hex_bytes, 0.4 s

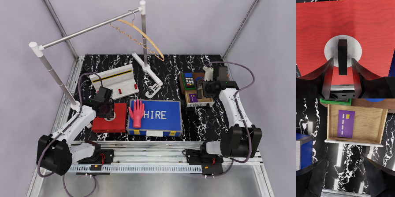R 319 789 481, -9 85 52, 99 1 15, 67. L -230 864 387, 2 92 39, 100 0 -4, 31. Camera 947, 0 86 50, 100 0 0

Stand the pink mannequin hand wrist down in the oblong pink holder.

80080080080080080034688F88E6A77E779078EA1F
